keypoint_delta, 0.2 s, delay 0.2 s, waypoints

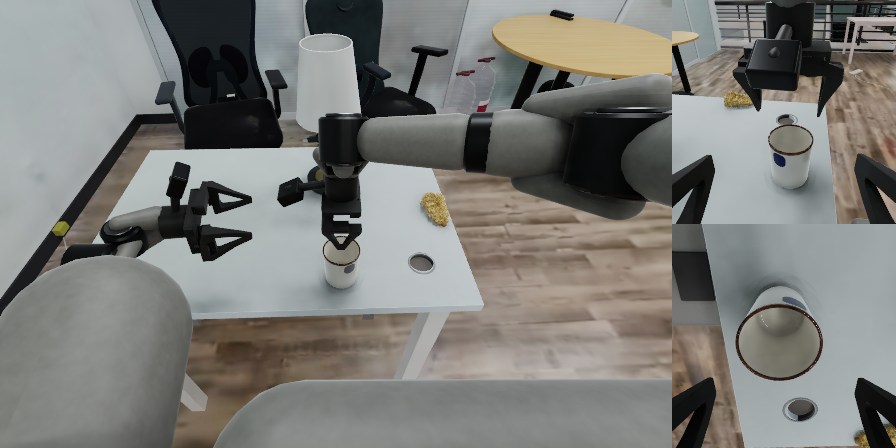R 7 468 440, -1 100 1, -1 -1 100, 89. L -163 416 416, 98 8 17, 18 0 -98, 90. Base. Camera 625, 0 72 69, 100 0 0

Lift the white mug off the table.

R501551498499498497500500497 L500501500501499500501499500 B499500500
